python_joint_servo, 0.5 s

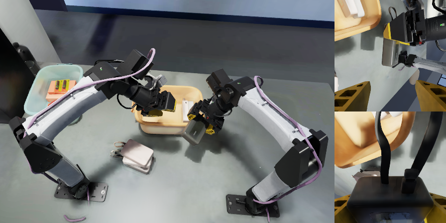R joints 33 92 87 -72 -25 58, 239 -103 197, -5 46 -89, -39 -83 -40, 71. L joints -43 89 100 -65 31 -45, 209 24 309, 2 -72 -70, -15 -69 71, 58. Camera -177 5 863, 57 2 -82, 8 -100 3
right.servo_j([0.573, 1.612, 1.522, -1.256, -0.430, 1.009])
right.gripper.move(0.071)
left.servo_j([-0.756, 1.547, 1.742, -1.138, 0.535, -0.794])
left.gripper.move(0.058)

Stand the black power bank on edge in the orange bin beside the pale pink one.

right.servo_j([0.469, 1.639, 1.503, -0.979, -0.729, 0.775])
right.gripper.move(0.030)
left.servo_j([-0.754, 1.562, 1.726, -1.108, 0.538, -0.790])
